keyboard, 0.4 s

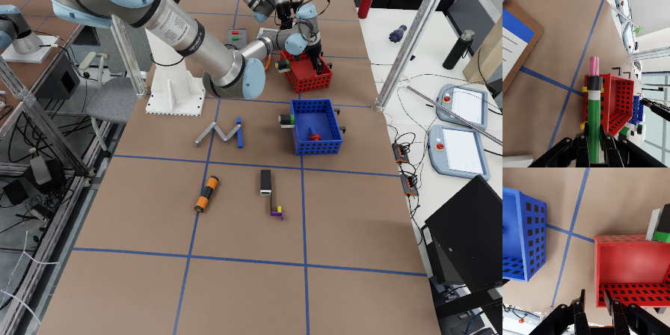R 322 880 1188, 34 94 10, -28 0 96, 39. L 213 914 1501, 21 66 -72, 23 -75 -62, 22. Camera 1014, 1 82 58, 100 -1 0

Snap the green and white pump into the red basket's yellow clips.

L> d4 f19 s8 x22
